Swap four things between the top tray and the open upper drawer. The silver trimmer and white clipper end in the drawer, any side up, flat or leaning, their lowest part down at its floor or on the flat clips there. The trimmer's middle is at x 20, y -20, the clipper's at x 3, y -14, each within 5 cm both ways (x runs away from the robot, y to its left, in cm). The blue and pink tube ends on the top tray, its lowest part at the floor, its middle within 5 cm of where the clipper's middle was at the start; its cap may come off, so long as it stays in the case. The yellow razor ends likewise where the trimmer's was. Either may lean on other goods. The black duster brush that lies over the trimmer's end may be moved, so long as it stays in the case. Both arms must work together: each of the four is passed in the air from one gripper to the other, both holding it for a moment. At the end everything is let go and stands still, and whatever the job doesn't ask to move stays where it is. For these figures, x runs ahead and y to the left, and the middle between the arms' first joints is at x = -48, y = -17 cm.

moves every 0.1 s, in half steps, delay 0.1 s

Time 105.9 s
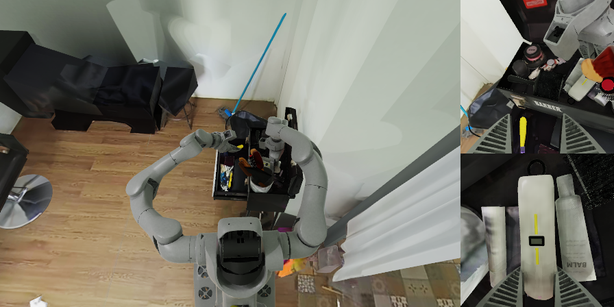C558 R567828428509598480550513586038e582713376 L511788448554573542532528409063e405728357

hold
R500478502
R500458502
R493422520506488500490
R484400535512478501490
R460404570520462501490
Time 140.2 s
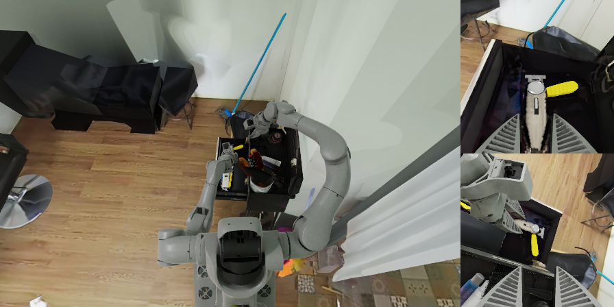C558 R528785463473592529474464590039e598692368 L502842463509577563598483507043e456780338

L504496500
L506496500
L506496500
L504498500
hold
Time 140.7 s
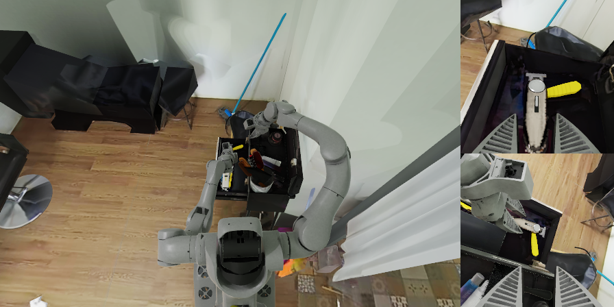C558 R528785463473592529474464590039e598692368 L502842463508577563598484507047e456780338

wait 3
L500478500
L500458500
L509446513504518498500
L521444525506534496500
L512466539508544506492
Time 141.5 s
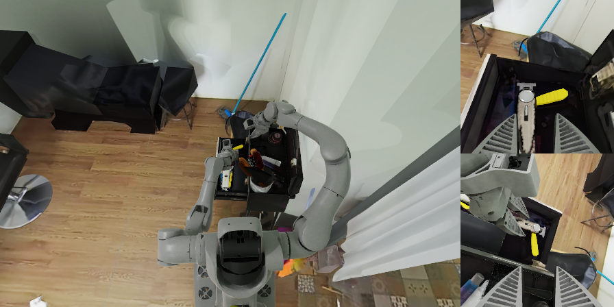C558 R528785463473592529474464590039e598692368 L505833465515576564598482499047e454777341

L514488545509550515492e404424579
L504504544509550521500e411406581
L483502553511546525500
L485500551511546525500
L487498551513544525500
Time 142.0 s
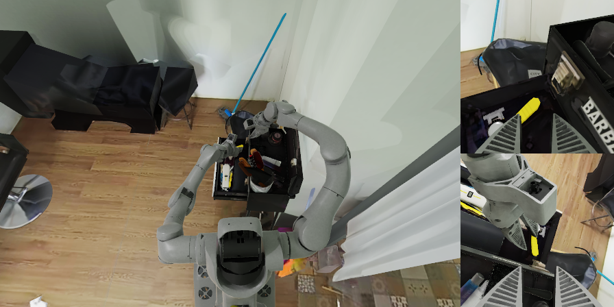C558 R528785463473592529474464590039e598692368 L514833471534575556588495453038e438759358

L491500548513544523500
L498502544511546521500
L494500538509532513500
L498496532508520506500
L499502514504510504500
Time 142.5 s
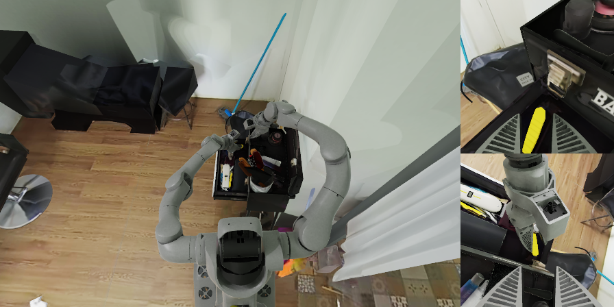C558 R528785463473592529474464590039e598692368 L515836479541577549566512426038e440741369

L498498508
hold
L496502500
L496502500
L496502500
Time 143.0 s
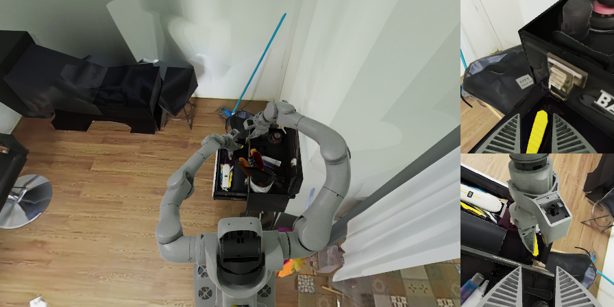C558 R528785463473592529474464590039e598692368 L516836480542577548564513424038e442739369

L496502500
hold
hold
L498522500
L498544502
L504546498
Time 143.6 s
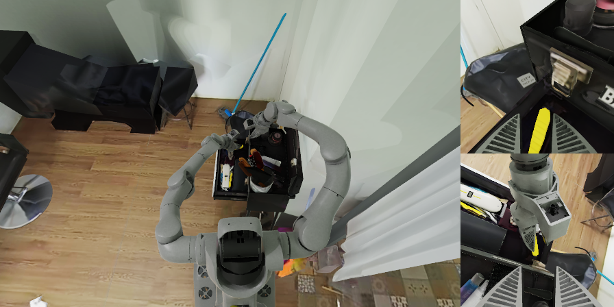C558 R528785463473592529474464590039e598692368 L514838481541577549564514424038e444739370

L506538498
L506530498
L506526498
L506516498500502500489
L506506500500502500489
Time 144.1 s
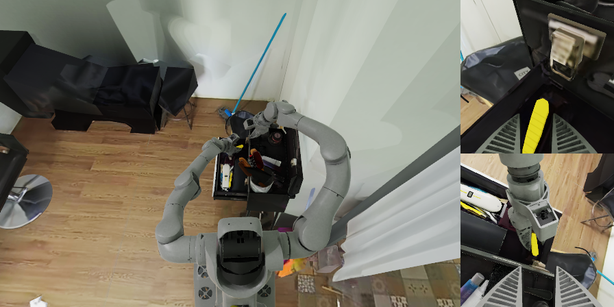C558 R528785463473592529474464590039e598692368 L515847480541577548563514424035e451740370

L502502502500500500477
L502504502500500500483
L502502502500500500493
L502500500500500500495
L502500498500500500495e494506498
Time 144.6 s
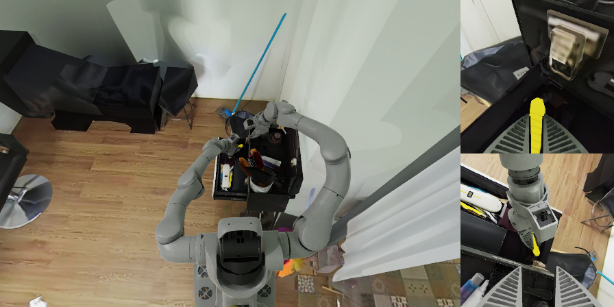C558 R528785463473592529474464590039e598692368 L515848481542577548563513424014e454739370

L500502498500500500495
L496506496500500500504
L496502500
Le502498500
hold
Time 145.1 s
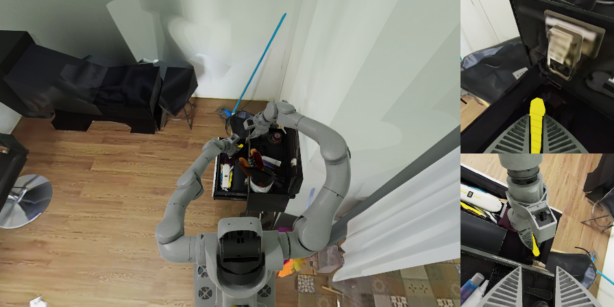C558 R528785463473592529474464590039e598692368 L515848481542577548563514423014e453739370

hold
hold
hold
hold
hold
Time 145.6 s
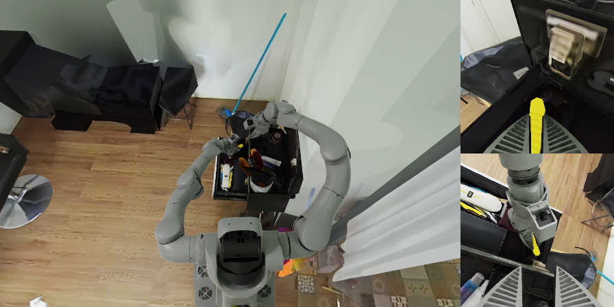C558 R528785463473592529474464590039e598692368 L515848481542577548563514423014e453739370

hold
L508496496498490500500
L514492495498482500500
L525488489500472500500
L529488488500462500500
R498502500 L523456483500482500500
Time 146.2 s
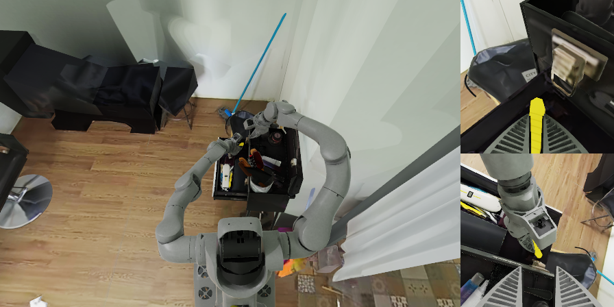C558 R528785463473592529474464590039e597692368 L517845481533576555575514436014e448743368

R498504500 L519422483500504500500
R494508500500502498500 L472398494510526497500
R490510499500504498500 L444394495518544493500
R486514499500506498500 L435392484524550495500
R484516499500506498500 L451380477528552498500
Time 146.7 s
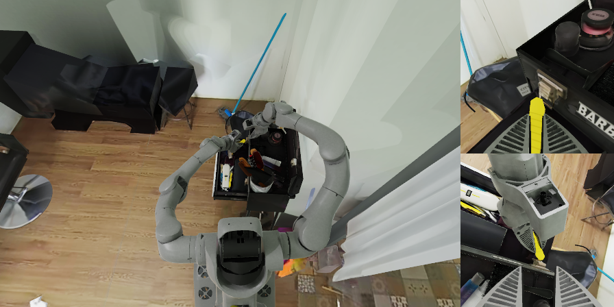C558 R528786463475592530475464590039e596692368 L517825476546571553564515424014e431743365

R482514497500504498500 L494382462528552500500
R482512497500504498500 L523390453528550504500e443474477
R486510499 L528416461522538503500e467486486
R488508499500502498500 L517446473514524501500
R490504499 L505476488508512500500
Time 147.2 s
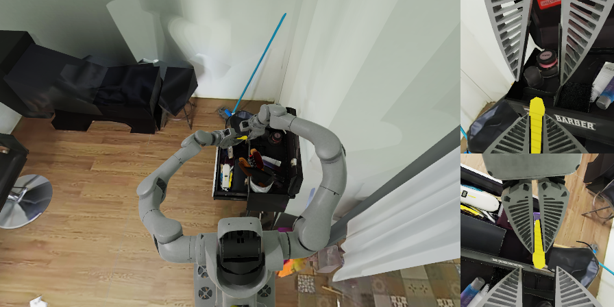C558 R526788463479593531478464591039e594692370 L518801465566562543530531410014e413737360

R492502500 L502488498504504500500
R494502500 L502496500
R494502500
R494502500
R496502500
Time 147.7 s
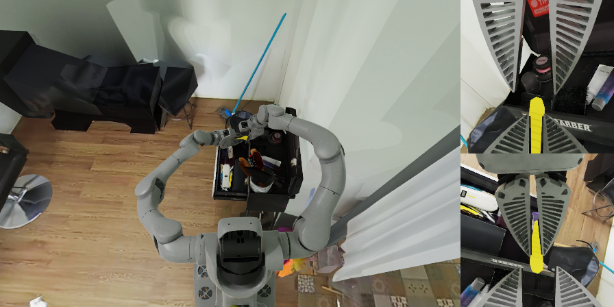C558 R525789463479593531478464591039e593692370 L518799464567561543528533410014e412736359

hold
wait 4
R502514506500500498500
R503528510500500494500
R499540514
R499548516
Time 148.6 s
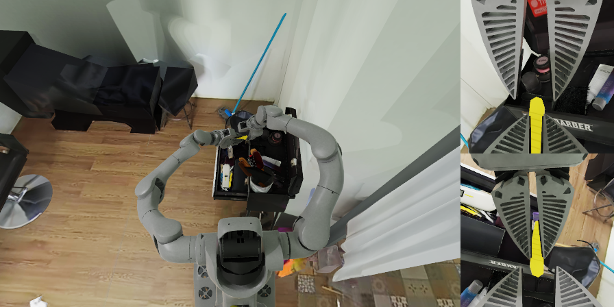C558 R524792464480593531478465591039e591694371 L518799464567561543527533410014e412736359

R499542512
R498534508
R500518506500498498491
R502508502500498498491
R502502500500498498474
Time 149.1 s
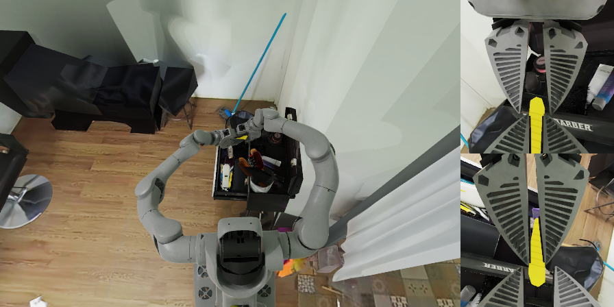C558 R524799467481593531477465591033e588698373 L518799464567561543527533410014e412736359

R502502500500498498480
R504500502502500500491
R504500504502500500495
R504500502502500500495
R504498502500500498495
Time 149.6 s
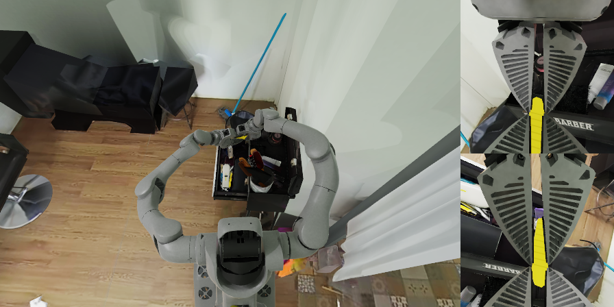C558 R523800466481593531477465591016e588698373 L518799465567561543527534410014e412736359

R504498502500500498504
R502498504
R502498502
hold
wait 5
L500500500500500500525
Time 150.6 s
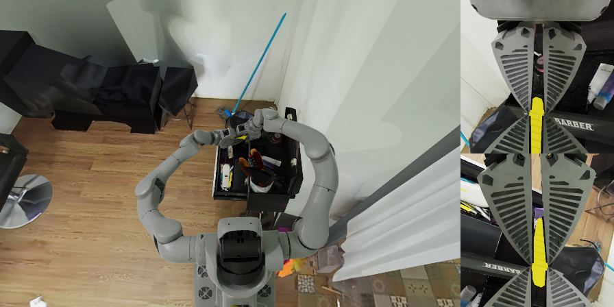C558 R523800466481593531477465591016e588698373 L518799465567561543527534410014e412736359

L500500500500500500525
L500500502500500500516
hold
hold
hold
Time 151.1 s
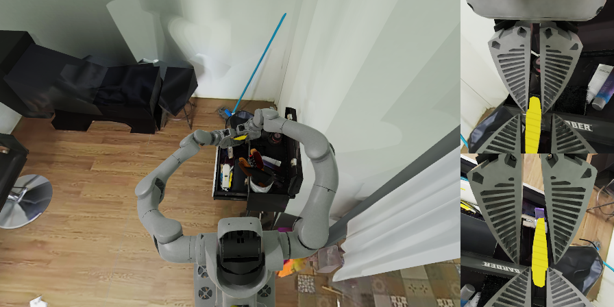C558 R524799467482593531477465591016e588698373 L518799464567561543527533410037e411736359

hold
L482484491
L467470480
R510492499502506502500 L453466477
R518482497506512504500 L449472475
R542486498511528511500 L467486484
R562494497515540513500 L482502495
